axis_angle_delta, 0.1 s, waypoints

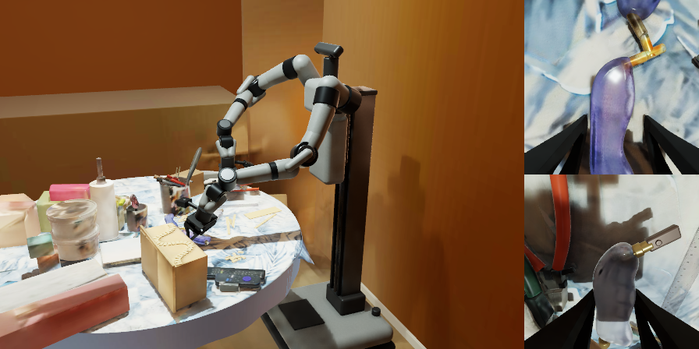R 377 -133 51, 0 0 -100, 9 100 0, 39. L 596 195 16, 26 -35 -90, -79 -62 1, 57. Camera 908 1767 825, -32 -88 -34, -94 34 0

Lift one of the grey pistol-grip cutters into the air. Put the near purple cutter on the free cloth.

right position: 0.0 0.0 0.0; rotation: -0.56 0.14 0.82 0.4; gripper: 0.0
left position: 0.4 0.2 0.0; rotation: 0.43 -0.80 0.43 0.9; gripper: 5.8
